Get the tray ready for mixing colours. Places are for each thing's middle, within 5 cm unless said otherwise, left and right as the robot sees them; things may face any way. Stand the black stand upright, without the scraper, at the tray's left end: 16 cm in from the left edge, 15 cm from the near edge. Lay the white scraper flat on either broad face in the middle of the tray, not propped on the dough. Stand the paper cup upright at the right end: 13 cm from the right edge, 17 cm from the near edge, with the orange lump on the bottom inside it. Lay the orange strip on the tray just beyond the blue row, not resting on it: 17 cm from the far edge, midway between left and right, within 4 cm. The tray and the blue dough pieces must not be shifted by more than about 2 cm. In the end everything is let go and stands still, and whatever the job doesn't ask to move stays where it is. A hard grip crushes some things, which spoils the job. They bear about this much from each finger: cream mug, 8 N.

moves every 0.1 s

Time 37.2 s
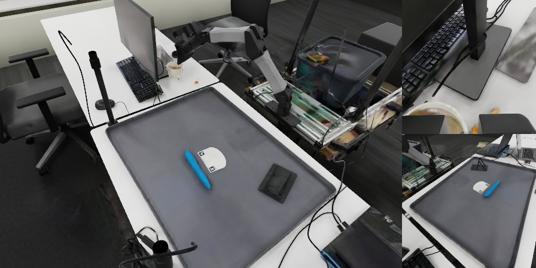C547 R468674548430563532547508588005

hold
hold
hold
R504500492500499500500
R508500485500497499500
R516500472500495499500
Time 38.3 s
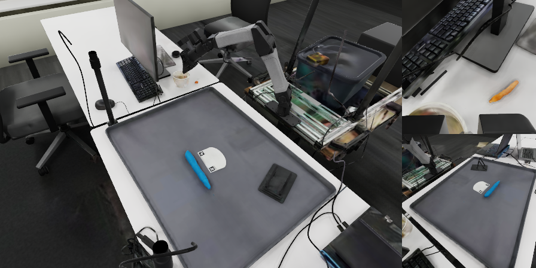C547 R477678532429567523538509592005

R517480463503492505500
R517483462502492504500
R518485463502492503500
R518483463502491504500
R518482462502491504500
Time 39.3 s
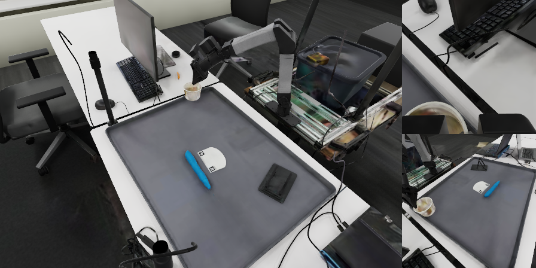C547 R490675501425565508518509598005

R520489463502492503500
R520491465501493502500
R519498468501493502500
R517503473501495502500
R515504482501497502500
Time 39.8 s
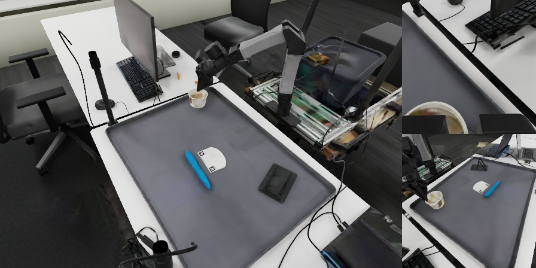C547 R496677487424565500508509599005

R511507488
R506506494502499503500
R504506497502500504500
R503505497501500503500
R502501498501500503500
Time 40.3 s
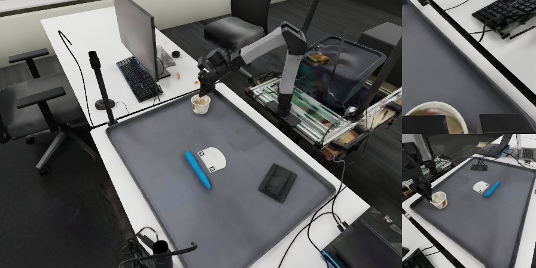C547 R499682485424565499506509599005

R501500499501501503500
R502503500
R504507499
R504509500
R504510500
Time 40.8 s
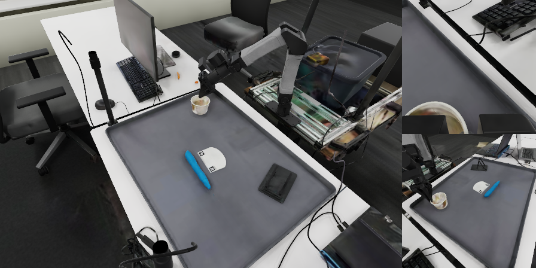C547 R498683484422563499505509599005

R503509500
R503508500
R504507500
R504505500
R505505500
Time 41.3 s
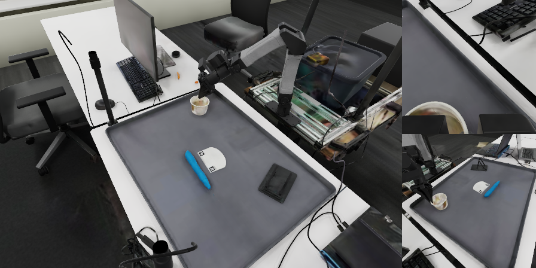C547 R498684484422562499505508600005

R506506500501501498514
R505505500501501498514
R503502500500501499509
hold
hold
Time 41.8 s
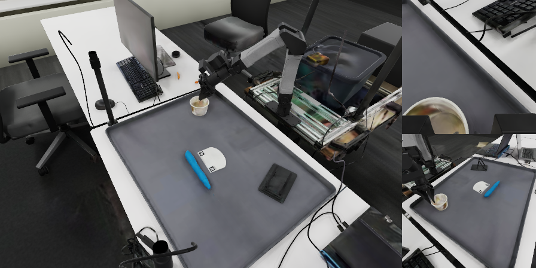C547 R499685484422563499506508599019

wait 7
R501491500
R501483500
R502467506501501499500
R501451512501503499500
R501456526501507497500
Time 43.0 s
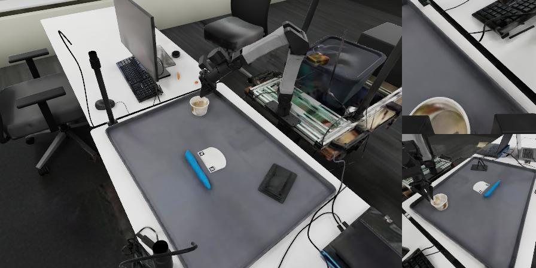C547 R499678485424564500507509599019

R506472538501510494500
R513495542501511490500
R519510542500512486525
R518513541500511486525
R513511539500510488514
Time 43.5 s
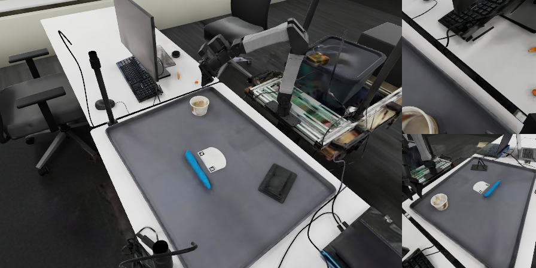C547 R503674501430571512524507597046

R511508541501511488500
R511507542501511488500
R509506540501510489500
R510508542501510489500
R511509543501511488500
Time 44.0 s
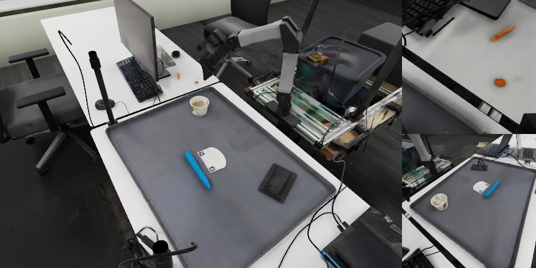C547 R507676517442578522540504592043

R509509541501510489500
R503511537501508491500
R497512530501505493500
R493513524500503494500
R491511520500502495500
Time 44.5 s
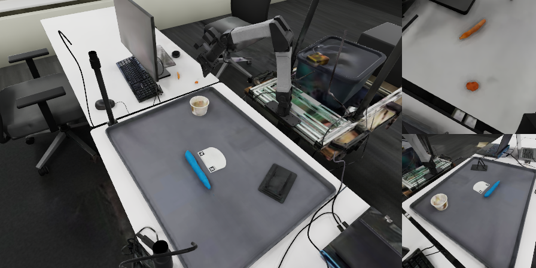C547 R507680530451583528549500587043

R493508517500502496500
R495505513501501497500
R495504510
R494505509
R492506509
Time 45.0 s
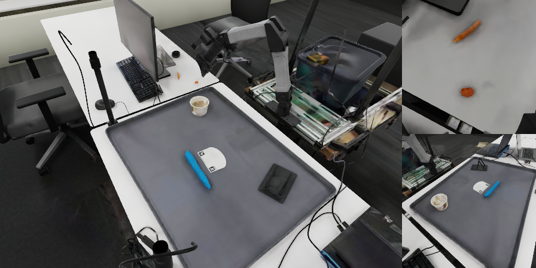C547 R505681533453584529551499586043

R491507509
R491507510
R491506509
R493504508
R495502507
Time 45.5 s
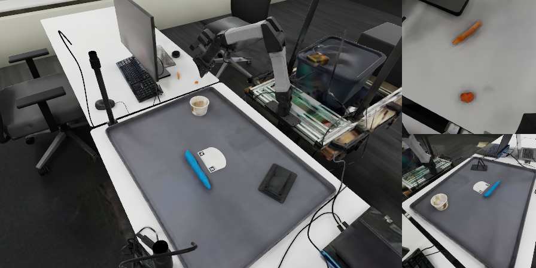C547 R503683534454584528551499586043

R496501506
R496501506
R497501506
R497501506
R498502505
R499502503
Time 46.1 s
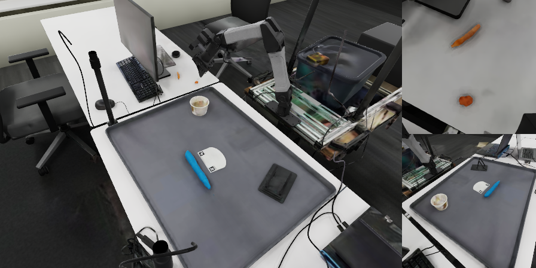C547 R502683535454584529551498586043

R500502501
hold
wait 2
R496505502
R492510504
R484521508
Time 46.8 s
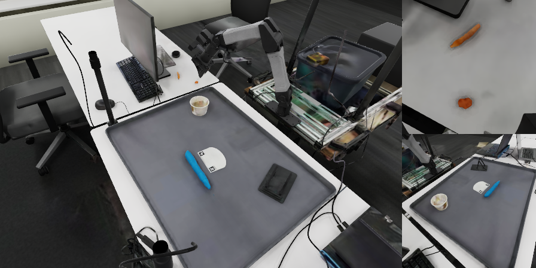C547 R501685536455585529550498586043

R479529511
R478527511
R480521510
R483512508502500504500
R483506508502500505500
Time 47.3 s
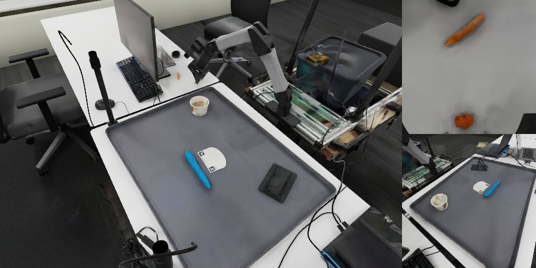C547 R497697539458587527550497586043

R484506507502500505500
R486508506502500504500
R489507504502500503500
R492503503501500503500
R492499502502500503495
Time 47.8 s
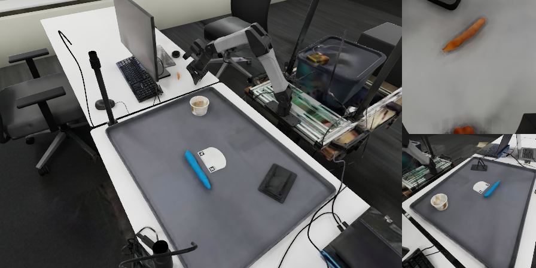C547 R495699540457586528550497586042

R493499502501500503495
R493499502501500503493
R493500501501500503493
R494500501501500502493
R496500500501500502493
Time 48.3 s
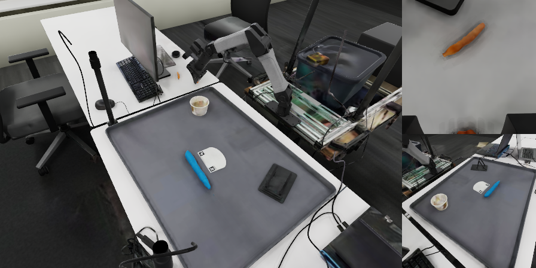C547 R493699541455584529550497586026

R498500499500500501493
R500500499500500500493
R501501499499500499493
R502501499499500499495
R502501499499500499493
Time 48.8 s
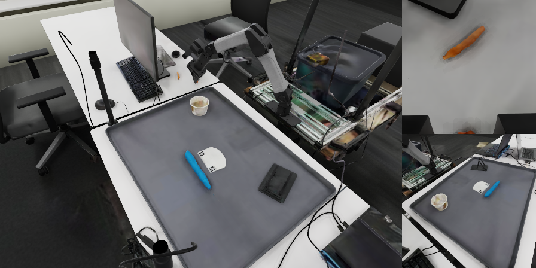C547 R493699541454584529550497586019

R501501498499500499495
R501501498499500499495
R504492498499500499507
R506484497
R512469493
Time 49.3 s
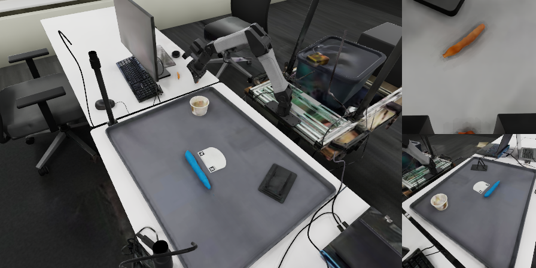C547 R493699541455585529550497586019

R517454489
R519447489
R517445490502500504500
R513461493502500503500
R511481494
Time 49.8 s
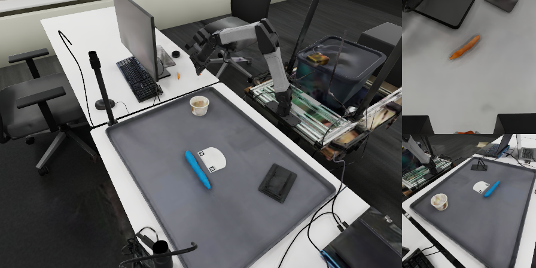C547 R497684539453583530550497586019

R511497494
R511501494498500497500
R509500495
R508499495
R506498496
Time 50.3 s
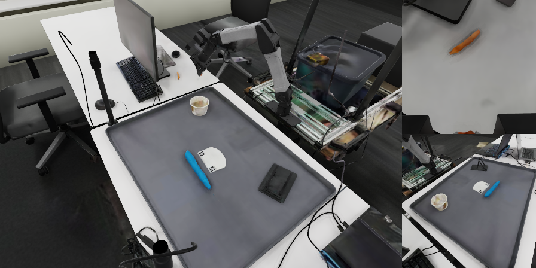C547 R499685538455585529550497586019

R504496498
R501493500
R499491501
R498493501
R498497500
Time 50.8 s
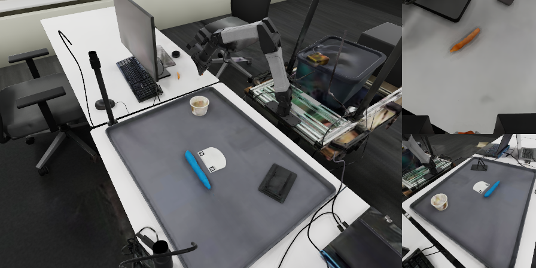C547 R499683537455585529550497586019

R499501500
R499502501
R499502501
R499502500
R499502500
R499502501
R499502501
hold
R499502500
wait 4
R501499492500499499500
R504496484500498499500
R508492472499497497500
R509484461499495497500
